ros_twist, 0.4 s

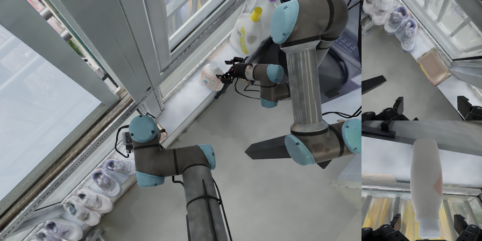R 543 -369 202, 70 20 -68, -21 98 7, 88. L 505 129 429, 1 1 -100, 78 -62 0, 88. Camera 365 119 1364, 12 -13 -98, -72 -69 0

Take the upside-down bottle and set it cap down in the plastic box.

right_twist: {linear: {x: -0.096, y: -0.010, z: -0.151}, angular: {x: 0.18, y: -0.84, z: -0.06}}
right_gripper: {position: 0.088}
left_twist: {linear: {x: 0.000, y: 0.000, z: 0.000}, angular: {x: 0.00, y: 0.00, z: 0.00}}
left_gripper: {position: 0.088}
